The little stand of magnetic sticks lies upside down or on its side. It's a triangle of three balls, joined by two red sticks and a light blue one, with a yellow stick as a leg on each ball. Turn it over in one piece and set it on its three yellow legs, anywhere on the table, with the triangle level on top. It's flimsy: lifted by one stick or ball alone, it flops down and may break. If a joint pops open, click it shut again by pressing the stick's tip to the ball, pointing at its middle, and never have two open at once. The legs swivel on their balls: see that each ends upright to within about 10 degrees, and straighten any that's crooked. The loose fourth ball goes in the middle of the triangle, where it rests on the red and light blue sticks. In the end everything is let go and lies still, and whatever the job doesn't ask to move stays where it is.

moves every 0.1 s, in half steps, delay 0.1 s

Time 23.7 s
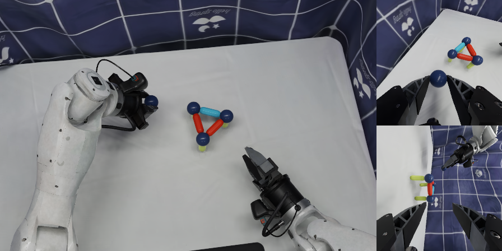C570 R537779337440508579495400506056e627727251 L479778366549582530552500415034e431746273

L561500487500514500500e502492514
L575500484500516500500e505490517
L544500491500510502500
L548500489500510500500
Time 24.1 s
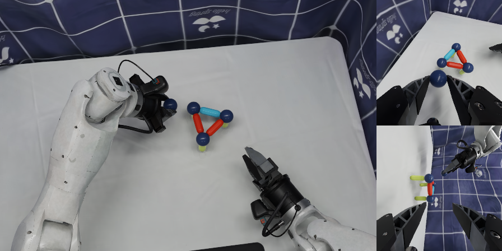C570 R537779337440508579495400506056e627727251 L491778364551582525544500410034e433746276

L563500488500514500500
L575500484500516500500
L548500489500510500500e505490517
L540506492500508500500e502490514
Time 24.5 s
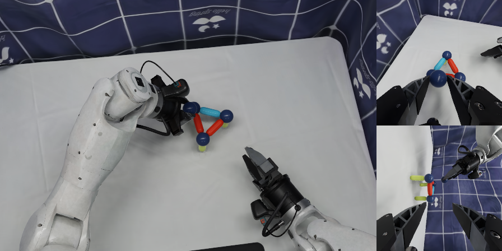C570 R537779337440508579495400506056e627727251 L504777361555581520536499407034e437745279

L535512493500510502500
L544512491500510502500
L536510491500508500500
L523506494
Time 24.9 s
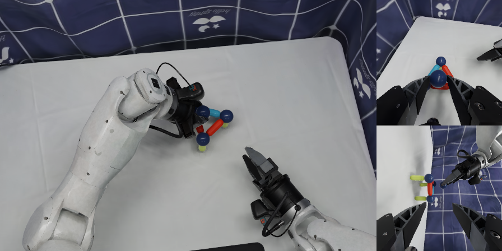C570 R537779337440508579495400506056e627727251 L512779360555582517530500405034e439745281

L510512498
L506518499
L504520499e496498501
L502516498e494496501
